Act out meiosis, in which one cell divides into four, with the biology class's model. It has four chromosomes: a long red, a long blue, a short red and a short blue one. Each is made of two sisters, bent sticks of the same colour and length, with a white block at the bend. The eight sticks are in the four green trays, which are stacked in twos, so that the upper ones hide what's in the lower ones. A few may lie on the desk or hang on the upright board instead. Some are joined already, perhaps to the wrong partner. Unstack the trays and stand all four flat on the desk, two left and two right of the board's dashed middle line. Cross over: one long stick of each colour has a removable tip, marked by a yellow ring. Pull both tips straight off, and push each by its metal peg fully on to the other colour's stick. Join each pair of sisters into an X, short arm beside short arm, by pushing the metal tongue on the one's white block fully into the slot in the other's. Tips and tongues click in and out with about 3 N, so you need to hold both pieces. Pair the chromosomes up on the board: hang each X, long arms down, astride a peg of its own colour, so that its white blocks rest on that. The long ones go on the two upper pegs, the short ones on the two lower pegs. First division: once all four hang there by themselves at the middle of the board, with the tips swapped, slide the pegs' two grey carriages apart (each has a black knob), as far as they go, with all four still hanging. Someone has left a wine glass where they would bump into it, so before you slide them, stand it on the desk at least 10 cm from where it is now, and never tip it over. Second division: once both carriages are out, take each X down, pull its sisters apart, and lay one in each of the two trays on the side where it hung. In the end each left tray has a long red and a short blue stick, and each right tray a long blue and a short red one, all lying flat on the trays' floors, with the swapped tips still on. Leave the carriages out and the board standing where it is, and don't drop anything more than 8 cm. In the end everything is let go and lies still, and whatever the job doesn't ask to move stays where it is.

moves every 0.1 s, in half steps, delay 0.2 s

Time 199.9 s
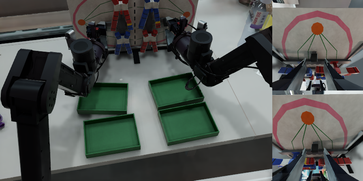C553 R525646433459501591499600499046 L474645428519499598501400499046

R500500500502502498463 L500504500498500500464
R500498500502502498463 L500504500498500500464
R504498503502502498477 L500502500498500500478
R504502501500502498491 L500500500500500500491
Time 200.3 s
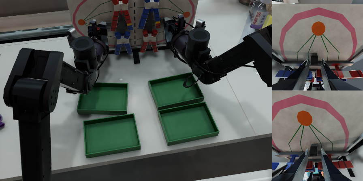C553 R525646434459500591499600499019 L474646428519501598501400500020

R502502500500502498491 L500500500500500500491
R502502500500500498491 L500500500500500500491
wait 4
R508502499 L492500499
R518500501 L482500497
R532502503 L468500495
R540500505 L456500495
R546500504 L450500494
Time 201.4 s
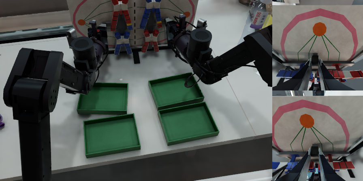C553 R527646434459500591500600500020 L472646428519500598501400500020

R550502504 L451500492
R550500504 L447500491
R548500504 L449498491
R544500503 L453498492
